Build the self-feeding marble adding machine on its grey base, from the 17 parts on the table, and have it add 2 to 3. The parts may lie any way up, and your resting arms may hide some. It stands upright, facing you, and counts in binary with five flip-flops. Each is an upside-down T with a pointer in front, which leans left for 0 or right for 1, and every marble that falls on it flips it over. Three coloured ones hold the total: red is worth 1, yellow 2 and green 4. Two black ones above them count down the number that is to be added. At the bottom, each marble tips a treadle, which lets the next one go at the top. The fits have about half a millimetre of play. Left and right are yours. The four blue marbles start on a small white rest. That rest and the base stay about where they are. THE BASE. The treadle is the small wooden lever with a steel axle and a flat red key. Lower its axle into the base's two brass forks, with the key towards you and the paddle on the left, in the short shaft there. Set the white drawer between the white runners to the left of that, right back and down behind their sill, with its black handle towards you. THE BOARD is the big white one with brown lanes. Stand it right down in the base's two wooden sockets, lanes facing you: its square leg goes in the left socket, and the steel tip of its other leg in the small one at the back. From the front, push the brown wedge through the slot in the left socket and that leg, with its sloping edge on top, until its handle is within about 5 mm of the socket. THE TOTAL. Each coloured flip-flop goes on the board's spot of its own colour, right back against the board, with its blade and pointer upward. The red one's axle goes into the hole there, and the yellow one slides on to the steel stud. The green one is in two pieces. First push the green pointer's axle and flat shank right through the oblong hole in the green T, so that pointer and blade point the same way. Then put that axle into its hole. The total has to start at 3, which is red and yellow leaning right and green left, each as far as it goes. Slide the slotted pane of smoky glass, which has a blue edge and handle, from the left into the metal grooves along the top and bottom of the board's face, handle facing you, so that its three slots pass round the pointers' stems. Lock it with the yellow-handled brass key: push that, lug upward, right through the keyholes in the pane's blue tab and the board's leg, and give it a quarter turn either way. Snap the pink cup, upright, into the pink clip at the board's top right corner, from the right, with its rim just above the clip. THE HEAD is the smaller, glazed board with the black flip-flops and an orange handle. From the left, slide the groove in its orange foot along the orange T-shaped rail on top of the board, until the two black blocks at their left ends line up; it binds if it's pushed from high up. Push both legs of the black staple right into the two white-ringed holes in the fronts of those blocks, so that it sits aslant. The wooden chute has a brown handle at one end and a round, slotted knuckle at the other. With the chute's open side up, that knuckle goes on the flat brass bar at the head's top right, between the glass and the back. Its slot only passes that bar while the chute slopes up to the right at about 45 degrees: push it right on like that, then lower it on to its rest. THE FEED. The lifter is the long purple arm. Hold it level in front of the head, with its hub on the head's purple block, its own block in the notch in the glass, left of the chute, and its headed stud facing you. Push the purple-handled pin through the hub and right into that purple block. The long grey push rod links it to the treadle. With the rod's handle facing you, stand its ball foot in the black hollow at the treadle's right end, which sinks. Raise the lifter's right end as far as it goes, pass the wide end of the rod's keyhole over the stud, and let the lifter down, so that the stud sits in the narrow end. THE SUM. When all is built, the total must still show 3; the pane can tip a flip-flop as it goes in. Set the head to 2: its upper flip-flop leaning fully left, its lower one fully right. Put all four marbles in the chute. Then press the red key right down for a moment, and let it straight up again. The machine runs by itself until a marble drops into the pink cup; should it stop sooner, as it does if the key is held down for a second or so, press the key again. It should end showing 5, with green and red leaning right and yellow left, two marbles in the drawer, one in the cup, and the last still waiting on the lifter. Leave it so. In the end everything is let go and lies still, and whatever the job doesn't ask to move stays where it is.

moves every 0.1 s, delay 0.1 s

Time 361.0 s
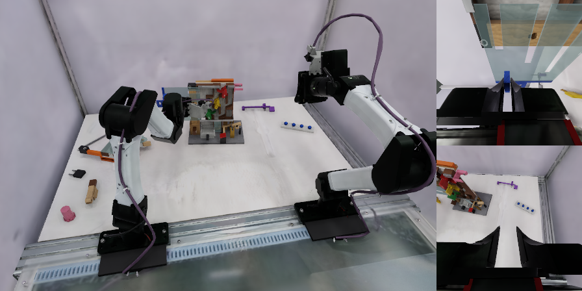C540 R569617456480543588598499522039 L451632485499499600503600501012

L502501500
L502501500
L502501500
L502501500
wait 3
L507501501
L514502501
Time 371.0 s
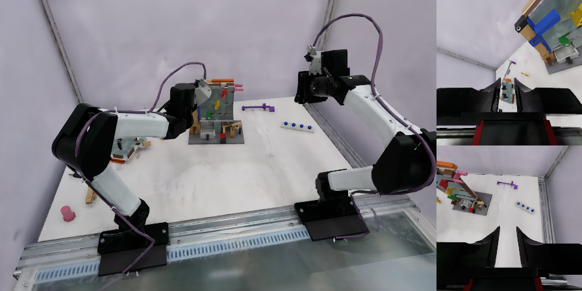C540 R569617456480543588598499522039 L455623454482517597572569501030

L473493476494496473500
L473492476494496473500
L474490476495496473500
L475491475494496472500
L476493474494497473500
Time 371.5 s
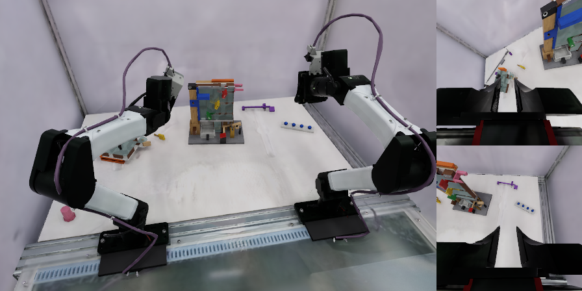C540 R569617456480543588598499522039 L441621445480527594590543507030

L477494473493497473500
L478495473493498473500
L481495473493499474500
L484496474494500474500
L491498478495501478500
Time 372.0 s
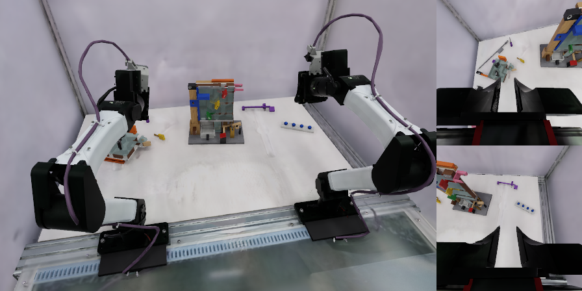C540 R569617456480543588598499522039 L427619435480538590598513516030

L497500483495502482500
R490493508502498501500 L505499490497504488500
R480485517504496501500 L508497495498505493500
R471477524506495502500 L509493498500505496500
R464471528509494503500 L506490499501504498500
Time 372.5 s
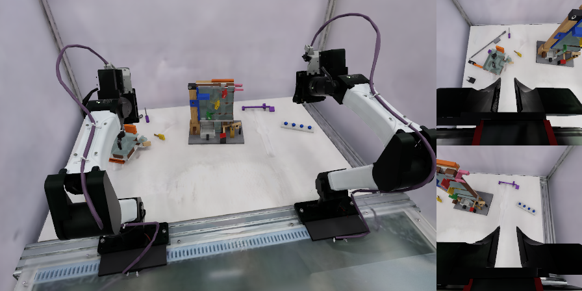C540 R565616459477544587596499527039 L426621431486546588599499517030

R462473528509494503500 L504489500502503499500
R461475526508494503500 L503488500502502500500
R472477520507496503500 L502490500
R470478520507496504500 L501494500
R467481518506496504500
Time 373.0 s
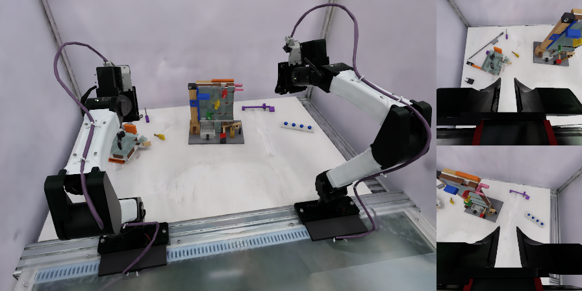C540 R552612466468541585593498536039 L426619431488544589599498515030

R458480519507494504500
R466483516506496503500
R467484515506496503500
R465483514506496504500
R457481515506495504500
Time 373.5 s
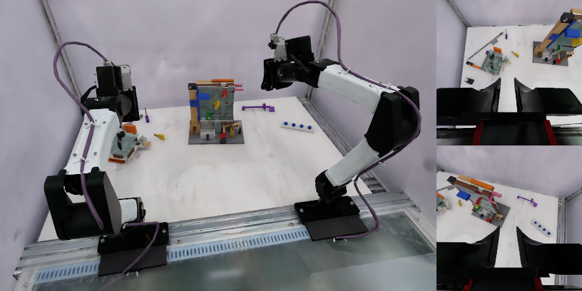C540 R538610471460539583590498544039 L427619431488545589599498515030

R465484512506496504500
R465486510505496504500
R464487509505496504500
R455485509506495505500
R463487508505496505500
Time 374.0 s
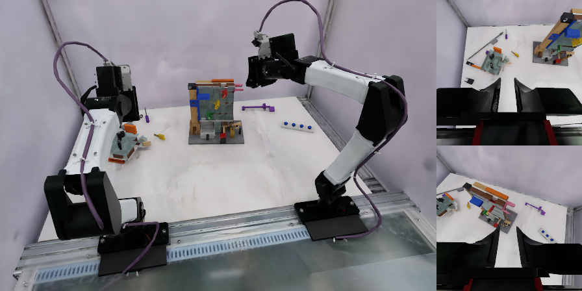C540 R522609474452536580585498552039 L427619431488545589599498515030

R463490506505497505500
R463489505505497505500
R454487504506495505500
R462488503505496505500
R463490502504497505500
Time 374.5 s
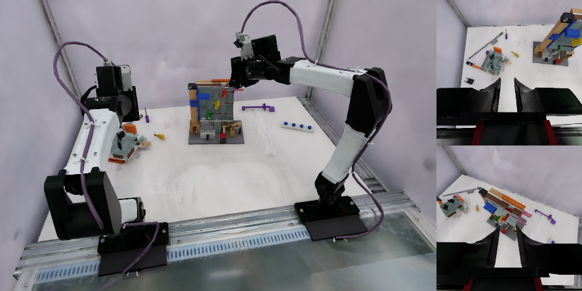C540 R509611474446534577581498558039 L427619431488545589599498515030

R462490500504497505500
R454489499505496506500
R462490499504496505500
R463493498504497505500
R463493497504497505500
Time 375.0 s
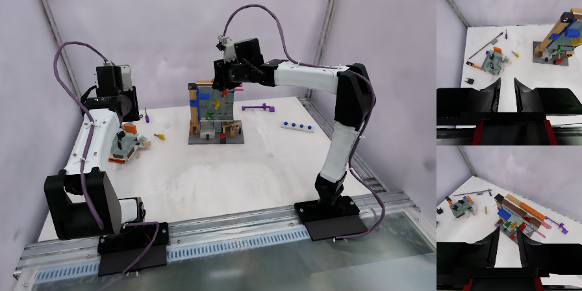C540 R495612472440532573577498564039 L427619431488545589599498514030

R455492494504496506500
R463492495504496505500
R463495495503497505500
R464496494503497505500
R456495492504496506500
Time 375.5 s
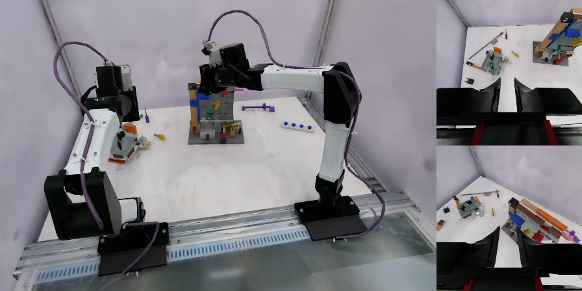C540 R481615470435530569572498569039 L427619431488545589599498514030

R463496492503497506500
R464499493503497505500
R464500495503498506500
R461499496503498506500
R464500495503498506500
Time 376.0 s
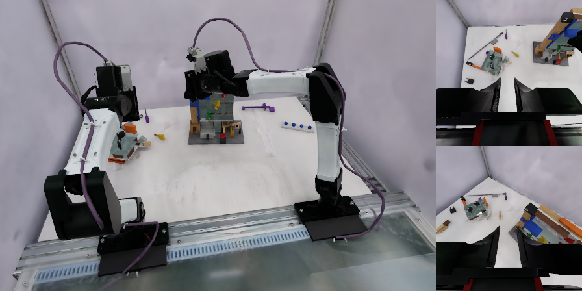C540 R468618466430528566568498573039 L427619431488545589599498514030

R471502496502498505500
R478501500502499505500
R481498502502499505500
R482497502502499505500
R483496500502499504500
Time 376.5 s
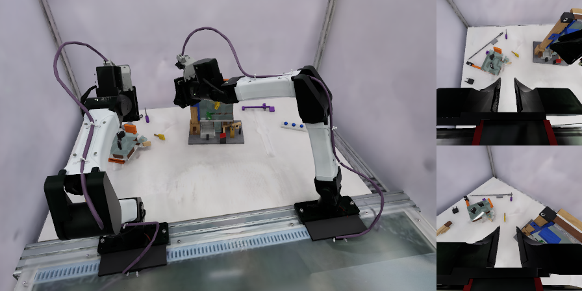C540 R460624465428528563566498575039 L427619431488545589599498514030

R484496498502498504500
R485496497502498504500
R486496498502498503500
R485497498502498503500
R486496498502498503500
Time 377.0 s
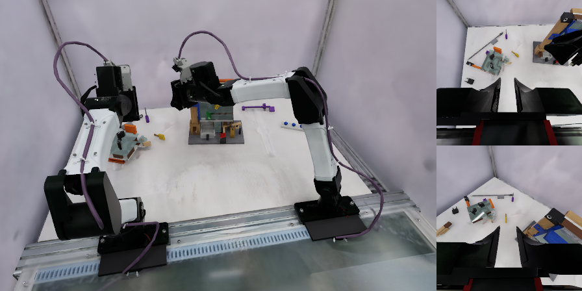C540 R456626465427527563565498576039 L427619431488545589599498514030

R489494497502498503500
R491493497502499503500
R492490498502499504500
R492490498502499503500
R493491498502499503500
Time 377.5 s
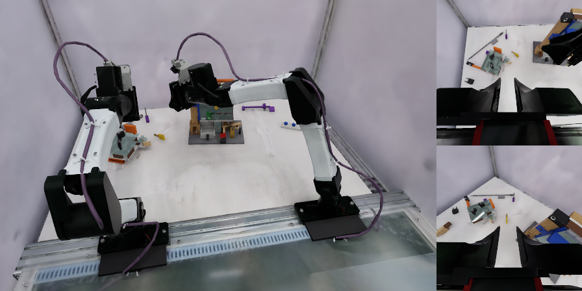C540 R455627465427527563565498576039 L427619431488545589599498514030

R493492498501499503500
R496496498
R498499500
hold
hold
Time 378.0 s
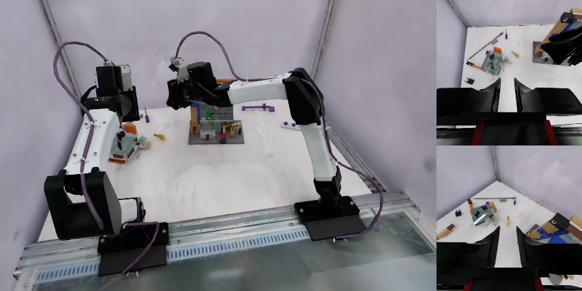C540 R453625464426524562564499577039 L427619431488545589599498514030

R491510502500499500500
R482519504500498501500
R473528505500497501500
R470534504499496501500
R475535508500497501500
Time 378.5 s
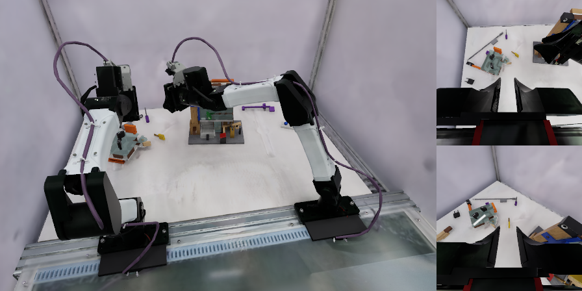C540 R447633467425524562563499577039 L427619431488544589599498514030

R480531514
R485528521502500502500
R491516518
R493519518
R494523519
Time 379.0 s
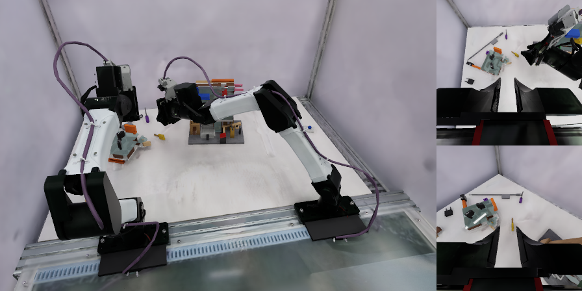C540 R440647470424525560562499579039 L427619431488544589599498514030

R492527521503500501500
R493534520
R496534517
R498526514
R498515513
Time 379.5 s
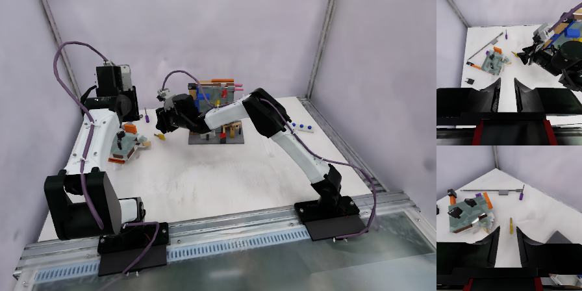C540 R436661475424525560562499578039 L427619431488544589599498514030

R499507512
R499503511
R501504510
R502506508
R502508507500500500500
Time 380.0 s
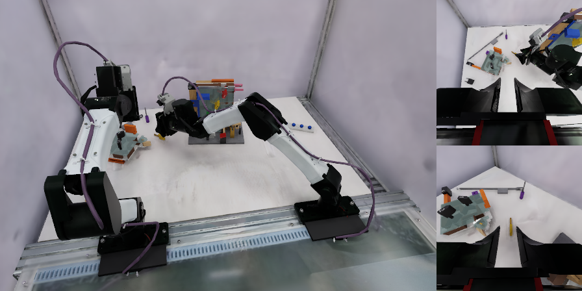C540 R435664476424523560562499578039 L427619431488544589599498514030

R503509507
R502509507
R503508507500501500500
R503505507
R504502507
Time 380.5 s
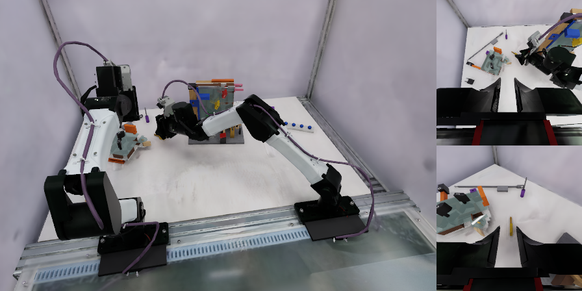C540 R434668477424524560562499579039 L427619431488544589599498514030

R504499507
R504498507
R504499507
R504499506
R503500504
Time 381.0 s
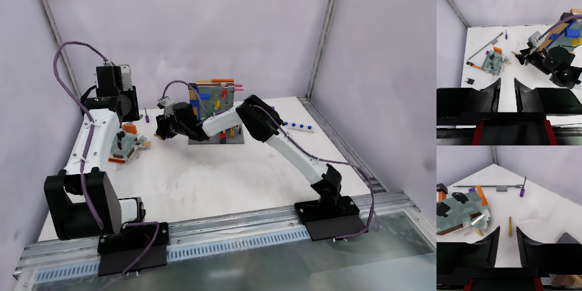C540 R435668478424523561562499578039 L427619431488544589599498514030

R501500502
hold
R499500498
R499500498
R499501498
R499501498
hold
R508488490493499499500
R518476481486499498500
R527470473481499497500
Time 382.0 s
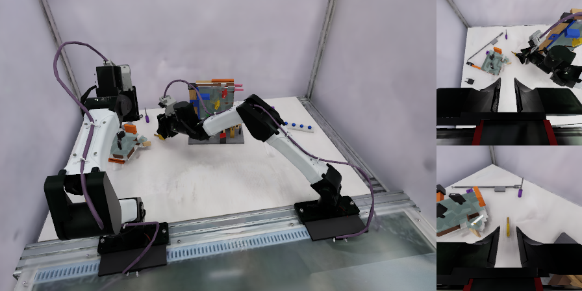C540 R436669478424526560562501578039 L427619431488544589599498514030

R533458467478500497500
R527454474483501500500
R530462473482502499500
R535478470479502496500
R535496472479502493500
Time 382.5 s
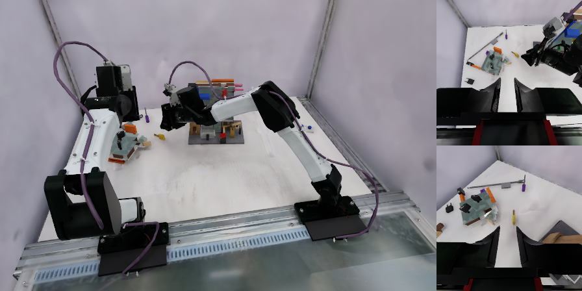C540 R443655470424536554562514577039 L427619431488544589599498514030

R535499470477503493500
R534496468476504493500
R527506469473505492500
R520514472471506491500
R512519477471507491500
